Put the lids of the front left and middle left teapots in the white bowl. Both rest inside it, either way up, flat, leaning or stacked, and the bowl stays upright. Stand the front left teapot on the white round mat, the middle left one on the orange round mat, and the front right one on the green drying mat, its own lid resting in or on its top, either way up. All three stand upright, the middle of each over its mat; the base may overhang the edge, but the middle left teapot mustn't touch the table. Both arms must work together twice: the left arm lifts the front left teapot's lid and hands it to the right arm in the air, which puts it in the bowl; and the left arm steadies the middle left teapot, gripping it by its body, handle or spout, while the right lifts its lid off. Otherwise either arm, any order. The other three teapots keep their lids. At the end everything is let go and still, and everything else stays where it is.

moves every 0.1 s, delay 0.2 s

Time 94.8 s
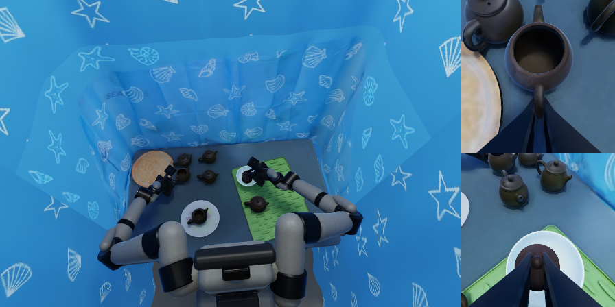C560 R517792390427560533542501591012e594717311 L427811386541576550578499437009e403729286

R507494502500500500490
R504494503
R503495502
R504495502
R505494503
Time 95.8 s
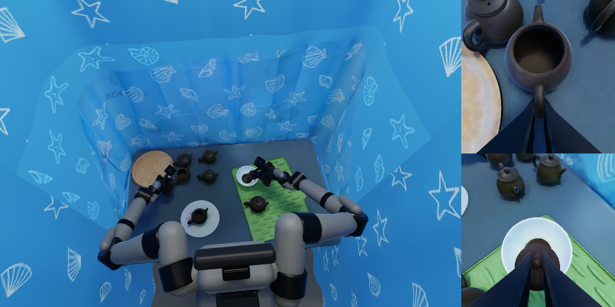C560 R524792390428561533542501591012e596714309 L427811386541576550578499437009e403729286

R498494503
R498494502
R498496501
R499497501
R498497501
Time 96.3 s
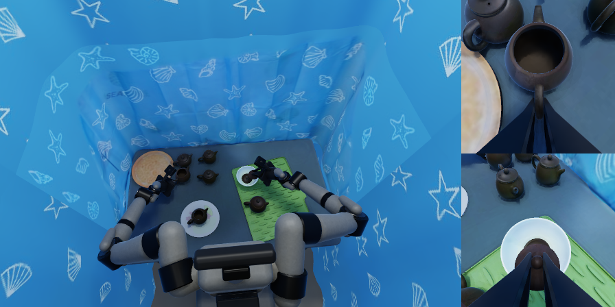C560 R524791390428561533542501591012e596714309 L427811386541576550578499437009e403729286

R499498501
hold
hold
hold
R487508503 L500491500
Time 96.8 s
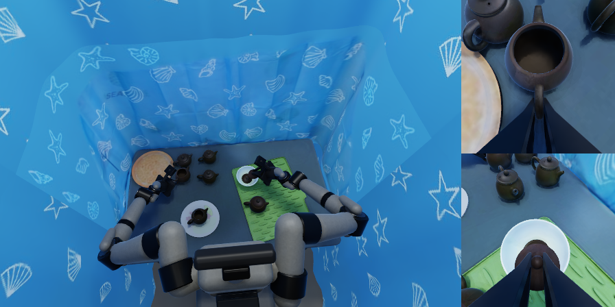C560 R524791390428561533542501591012e596714309 L427811386541576550578499437009e403728286

R475517506 L500481500
R479514504 L501483501
R490515501 L502474507501499498492
R501520502500501497490 L496463510501497498492
R502519502 L497461513503498499492
R498513499 L483473516504494500492
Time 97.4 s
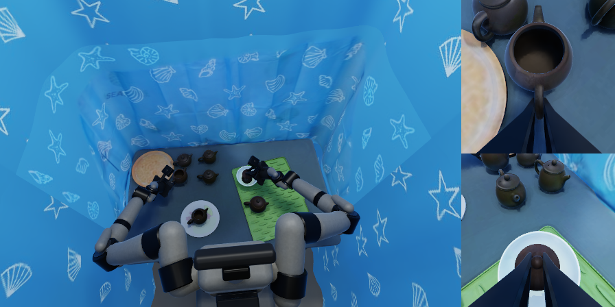C560 R517795392427560533541501591012e592719312 L424807384539579548579498439009e401725285

R500510500 L477487514502491498492
R502510501 L470493514500489498492
R501508501 L481493511501492498492
R501505500 L487491514502493498492
R500503501 L481492517502491498492
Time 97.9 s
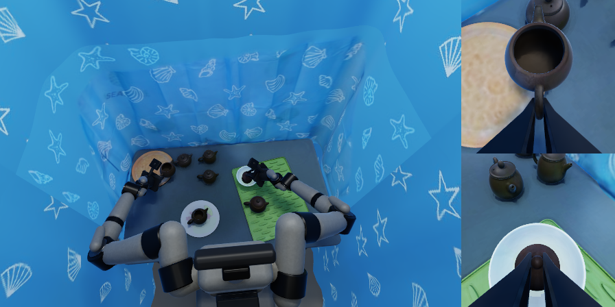C560 R517800393428561533542501591012e591722312 L410800388530579554587501451009e399721285

R501503501 L472494517502489498492
R501503501 L483493515502493498492
R501503500501501499516 L496500512502497498492
R500502499500501500516 L503506511503499498492
R500502500500500500513 L503508510503499498492
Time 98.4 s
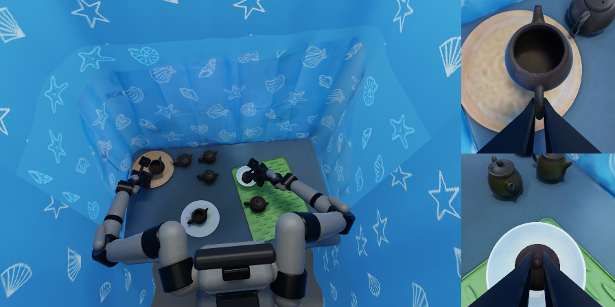C560 R517801393428561533542500591013e590723312 L398802392521579557593501464009e401723288

L503504510503500498492
L505502510503501498492
L506499510503501498492
L506497510503501498492
L506496509502501498492
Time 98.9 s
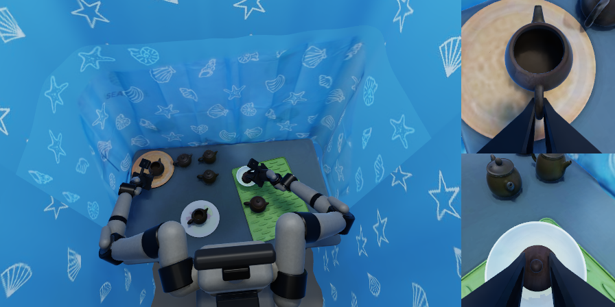C560 R517801393428561533542500591026e590723312 L396808393519579558594501467009e404728290

L506498508502501498492
L505499507
L505499507502501498492
L505499506
L506498505501501498530
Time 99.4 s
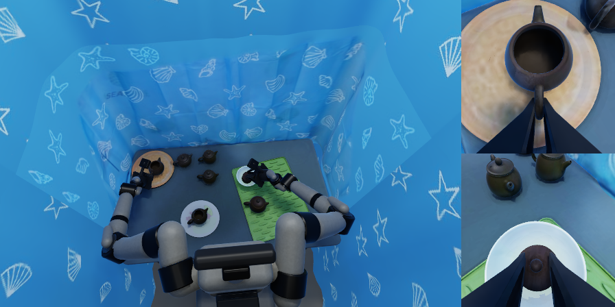C560 R517801393428561533542500591026e590723312 L396809395519578560595501468009e405729291

L506497504501501498530
L507497504501501498523
L507496505
L507495505
L506496505
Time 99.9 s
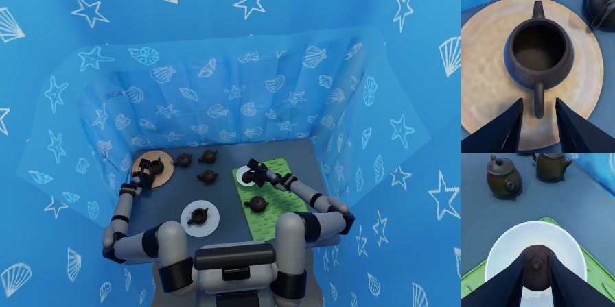C560 R517801393428561533542500591026e590723312 L395810395519578560595501468037e405730291

L504497503
L503497503
L501498502
L501498501
L501499501
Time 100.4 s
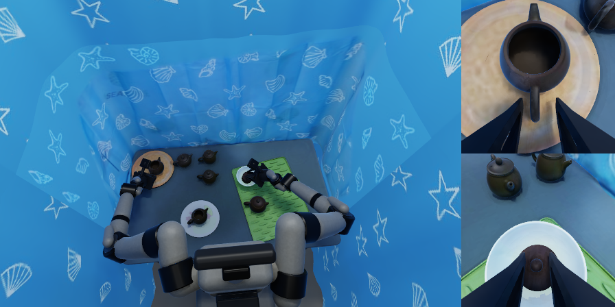C560 R517801393428561533542500591026e591722312 L397810395520578560595500468038e405728290

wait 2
R501486500 L497483492
R501473499 L495467483
R506462499 L485457474
R512459500 L479457469498498503500
R513470500 L486479477497499502500
R510482500 L491498489497499502500
R507490498 L497507495
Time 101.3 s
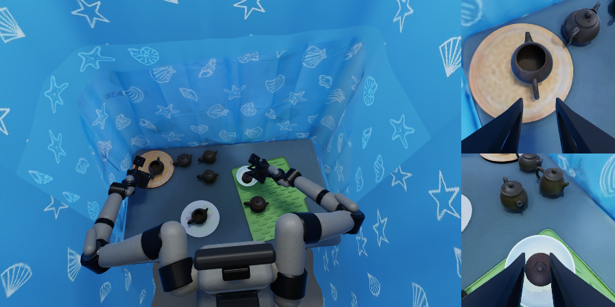C560 R518787392427560532540500591026e595714311 L396791388523576561594499466038e397716282

R506492497 L498507495
R506493499 L497507495
R505493501 L497507495
R504494500 L498505496
R503495499 L499503498
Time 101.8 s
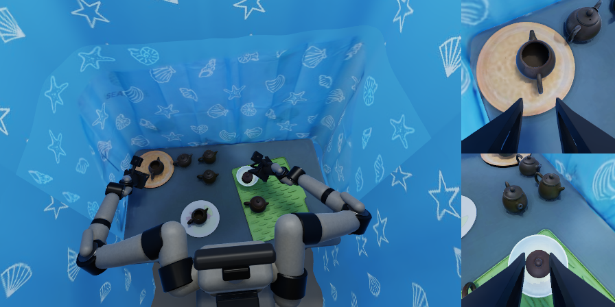C560 R520781391427560532541500591026e597709309 L394790387522576561594499466038e396714281

R503495499 L499502499
R503495499
R503496499
R502498499
hold
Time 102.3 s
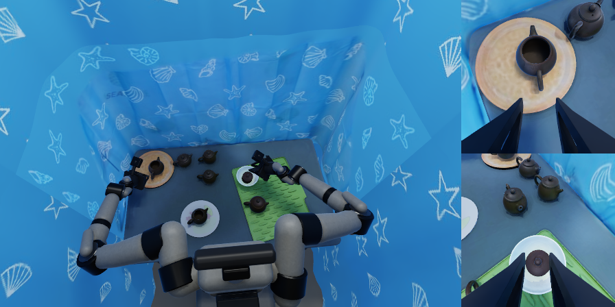C560 R521779391427560533541500591026e598707309 L394791387522577560594499467038e396714281

hold
hold
hold
hold
hold
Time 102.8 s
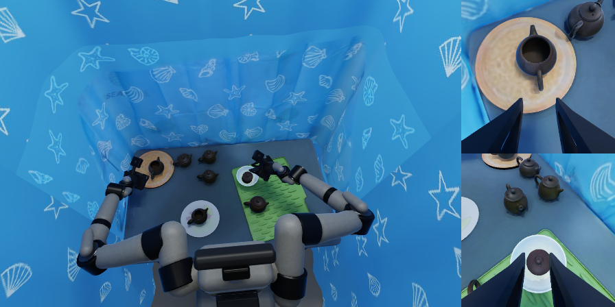C560 R521779390427561533541500591026e598707308 L394791387522577560594499467038e396714281

hold
hold
hold
hold
hold
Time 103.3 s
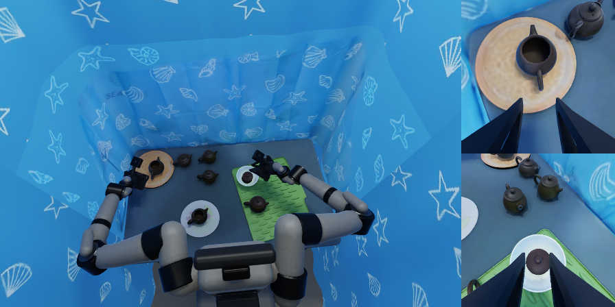C560 R521779390428561533542500591026e598707308 L394791387522577560594499467038e396714281

hold
hold
hold
hold
hold
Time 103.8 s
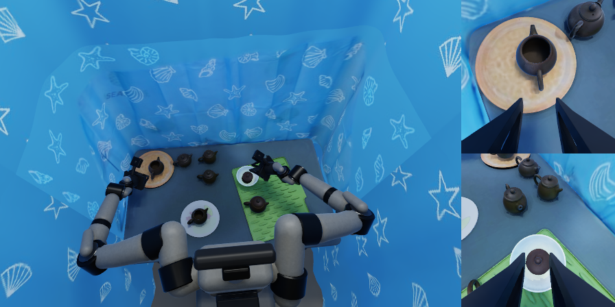C560 R521779390428561533542500591026e598707308 L394791387522577560594499467038e396714281

hold
hold
hold
hold
hold
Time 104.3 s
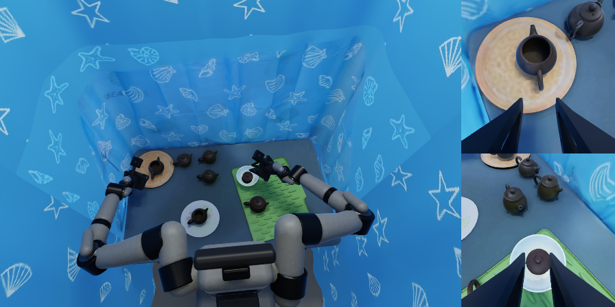C560 R521779390428561533542500591026e598707308 L394791387522577560594499467038e396714281

done
